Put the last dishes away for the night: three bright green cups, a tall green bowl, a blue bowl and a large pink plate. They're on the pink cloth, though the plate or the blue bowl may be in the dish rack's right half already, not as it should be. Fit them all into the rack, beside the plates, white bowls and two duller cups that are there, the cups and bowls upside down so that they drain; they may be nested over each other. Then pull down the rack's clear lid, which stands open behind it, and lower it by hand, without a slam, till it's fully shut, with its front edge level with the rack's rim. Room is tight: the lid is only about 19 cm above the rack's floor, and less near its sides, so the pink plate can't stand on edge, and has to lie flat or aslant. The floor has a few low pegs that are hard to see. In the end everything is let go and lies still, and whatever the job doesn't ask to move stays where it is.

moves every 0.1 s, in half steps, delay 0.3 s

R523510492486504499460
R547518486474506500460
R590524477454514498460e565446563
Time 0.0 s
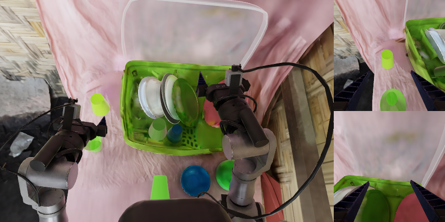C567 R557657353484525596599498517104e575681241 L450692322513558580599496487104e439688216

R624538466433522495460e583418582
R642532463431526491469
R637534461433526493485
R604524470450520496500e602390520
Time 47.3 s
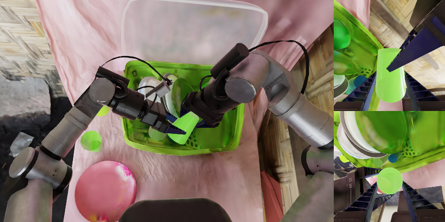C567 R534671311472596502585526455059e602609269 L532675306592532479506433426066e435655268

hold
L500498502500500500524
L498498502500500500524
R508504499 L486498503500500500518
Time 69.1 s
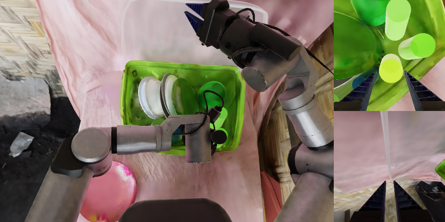C567 R526615375449528581498594467021e602620269 L549704308524592531578501437071e469630276

L391476466479500484461
L381490461476500482480
L372504460475500482492
L376508460476500482500
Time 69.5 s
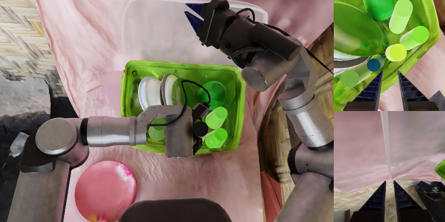C567 R526615375449528581498594467021e602620269 L536694303530592523578490438033e452627278

L375516462476498482500e360538433
L377520462476498482500e375536420
L375526464476496482500
L377528468479496484500
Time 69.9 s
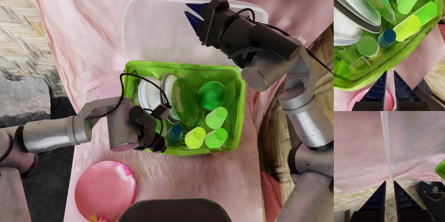C567 R526615375449528581498594467021e602620269 L510694296542590507575470441020e421631271

L375534468477496486500
L375538470477494486500
L373542470479492486500e454516425
L373544470479494486500e467520436
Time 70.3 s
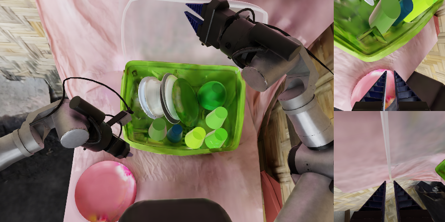C567 R526615375449528581498594467021e602620269 L485700288553584492570451448020e399635255

L373544472477494488500
L374546474477494488500
L378544476479494490500
L386542477479492490500
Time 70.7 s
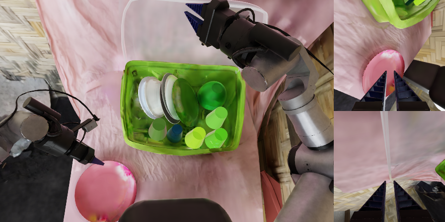C567 R526615375449528581498594467021e602620269 L460708281562576481564436458020e391638242

L414532483483494491500
L441524489488494495500
L474508498
L492502501
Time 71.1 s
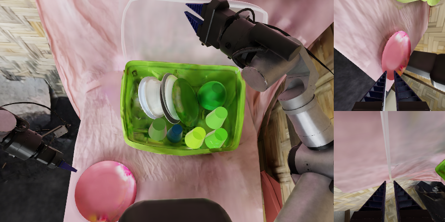C567 R526615375449528581498594467021e602620269 L437716275569567472559426469020e391642240

hold
hold
L510512495
L521526488
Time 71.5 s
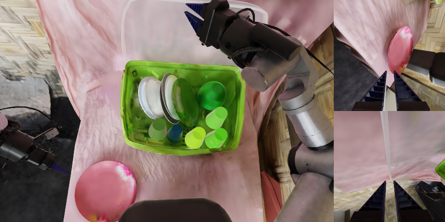C567 R526615375449528581498594467021e602620269 L431718275571564471559424473020e393645242

L536542479498502498500
L544550474
L542542477
L534532479
L523520488
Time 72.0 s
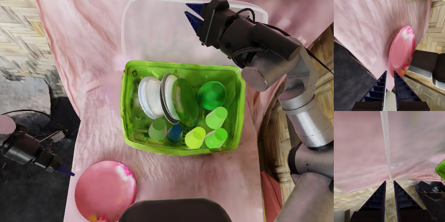C567 R526615375449528581498594467021e602620269 L436724273571564471558423473020e394647241

L513512491
L504506496500500500480
L502504496500500500480
L502502498500500500492
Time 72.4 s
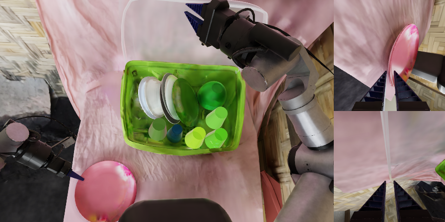C567 R526615375449528581498594467021e602620269 L443729270571564470558423473020e395651239

hold
hold
hold
L500488498
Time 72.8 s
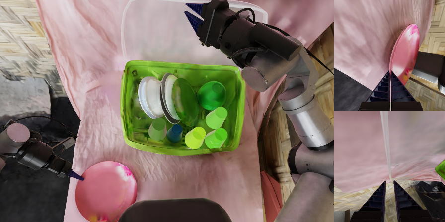C567 R526615375449528581498594467021e602620269 L443730270571564470558423473005e395651239

L500476498
L516450499504498498496
L534430499508496495496
L564424497514494495496
L586426497516492495496
L602426502515490493496
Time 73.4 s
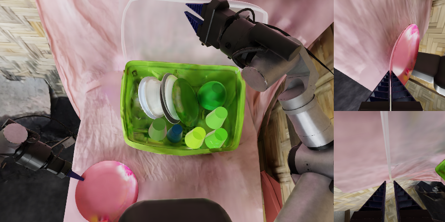C567 R526615375449528581498594467021e602620269 L445723269572564472558423473005e392647236

L603430512516486495496
L604434520514482497496e495492490
L604438526512482497496e502502504
L609440536510480495496
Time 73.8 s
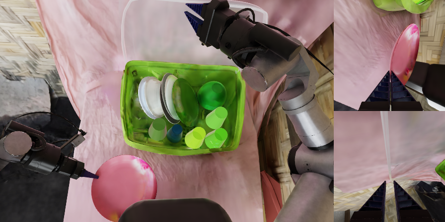C567 R526615375449528581498594467021e602620269 L462709270576564485558424471005e386639230

L608442542508478497496
L606448546504476500496
L606452550504474500496
L607456554502472498496
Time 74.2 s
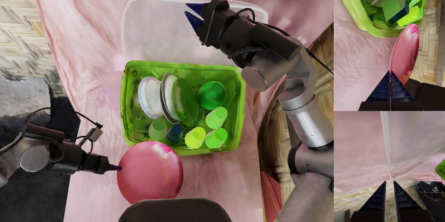C567 R526615375449528581498594467021e602620269 L483698277577564502562426476005e387638232

L607458554500470496496e562542575
L605462558496468496496e580554574
L605464560494464496496
L604468568494460496496
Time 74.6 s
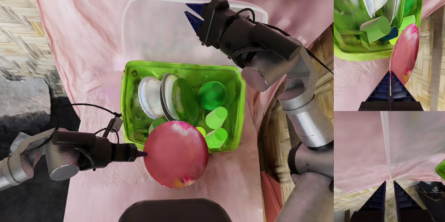C567 R526615375449528581498594467021e602620269 L504690289574564519566426491005e395641246

L603476564492458495496
L599482564489456493496
L597488561487454493496
L572494547490464495496e610528517
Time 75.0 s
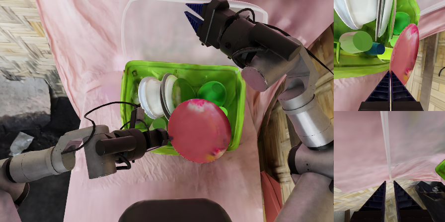C567 R526615375449528581498594467021e602620269 L525684302568564536564424515005e415651260

L549496530492476495496e577520506
L520498519496486496496
L505496508
L500498504
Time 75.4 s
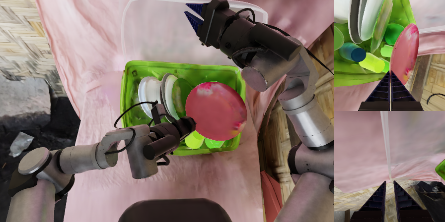C567 R526615375449528581498594467021e602620269 L543682312559564549553424537005e438657267

hold
hold
L500496502
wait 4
L498520506
L499540510
L494562506
L496564502
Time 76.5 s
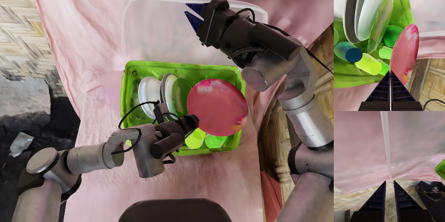C567 R526615375449528581498594467021e602620269 L544682314558564551550423540005e441659267

L498548498
L500528496
L500510498498500500521
L500506498498500500521
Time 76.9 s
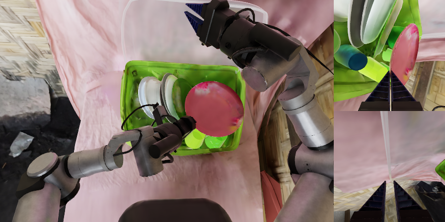C567 R526615375449528581498594467021e602620269 L544692315557564551550423540005e440662264

L500504498500500500516
hold
L500504498
L500502496
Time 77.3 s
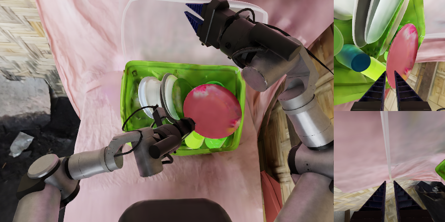C567 R526615375449528581498594467021e602620269 L544694315557564551550423540023e440663263

hold
hold
hold
hold
L494494494
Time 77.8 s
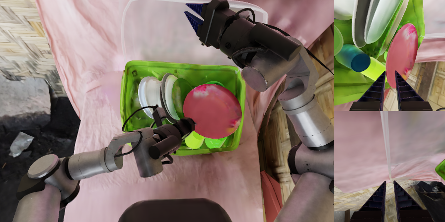C567 R526615375449528581498594467021e602620269 L544694315557564551550423540025e440663263

L487488489
L464468477496498496500
L445452466494496494500
L417446462485488485540
L397448460474482478540
L379452463466476473540
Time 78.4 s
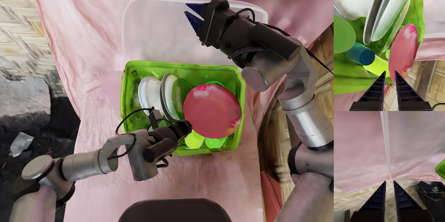C567 R526615375449528581498594467021e602620269 L539690311557565550549424542025e435663262

L375450466463474469522e405512417
L371454466461472469510e410510403
L369456468461472469500
L369454470462472471500
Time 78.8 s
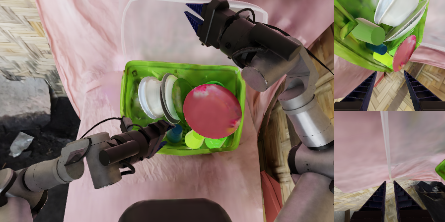C567 R526615375449528581498594467021e602620269 L518680302562565543530429564073e416662252

L367456470462470471500
L371458472464470473500e451484387
L374462474466472473500e470490396
L402470484474478480500
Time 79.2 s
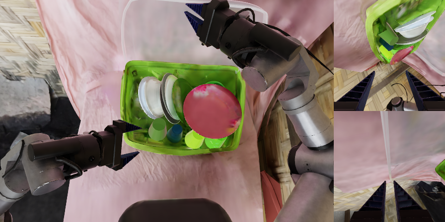C567 R526615375449528581498594467021e602620269 L492671294569563536502449586079e399661232

L429482492483484487500
L468490497492492495500
L486498503
L496500502
